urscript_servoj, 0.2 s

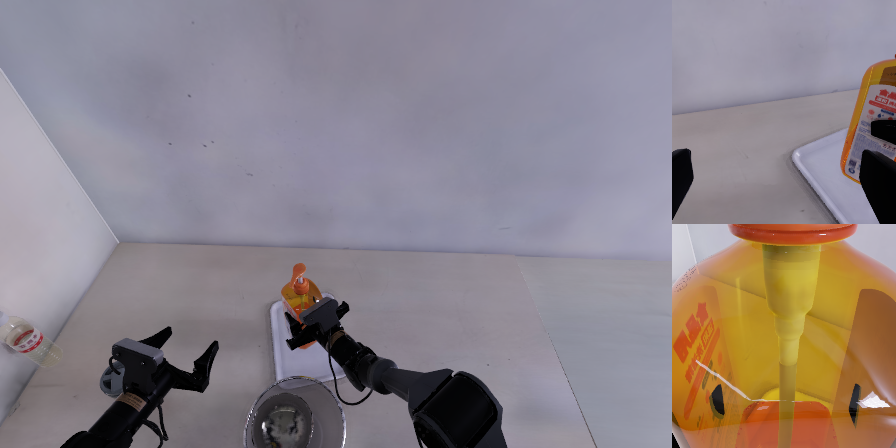R joints 50 109 -52 0 -39 2, 388 41 176, 72 64 -26, 66 -75 -2, 76. L joints -10 35 -18 0 4 1, 243 239 275, 93 -23 -28, -24 -97 -2, 99. Camera -43 -63 905, 70 4 -71, 5 -100 0
servoj([0.8732, 1.9071, -0.9063, -0.0058, -0.6757, 0.0331]) # right
rq_move(61) # right
servoj([-0.1829, 0.6034, -0.3206, 0.0000, 0.0724, 0.0243]) # left
rq_move(1) # left

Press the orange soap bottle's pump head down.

servoj([0.8678, 1.9669, -0.8971, 0.0048, -0.7072, 0.0123]) # right
rq_move(107) # right
servoj([-0.1404, 0.5994, -0.3056, -0.0041, 0.0133, 0.0211]) # left
